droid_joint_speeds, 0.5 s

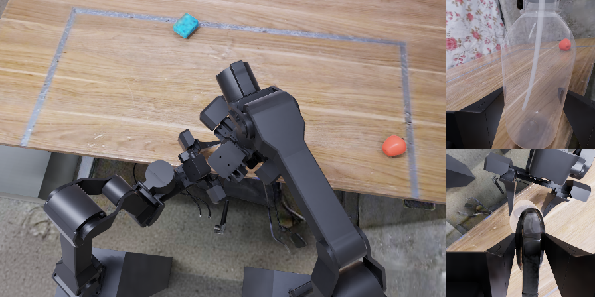R joints 32 99 99 -77 -2 -112, 304 -57 186, 16 15 -98, 57 79 21, 27. L joints -35 117 27 85 16 14, 326 -36 72, 62 -78 -8, -77 -60 -21, 55. Camera 71 -43 812, 34 2 -94, 12 -99 2

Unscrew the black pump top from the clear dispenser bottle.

[0.01, 0.00, 0.00, 0.01, 0.01, 0.02, 0.37, 0.00, 0.00, 0.00, 0.00, 0.00, 0.00, 0.83]
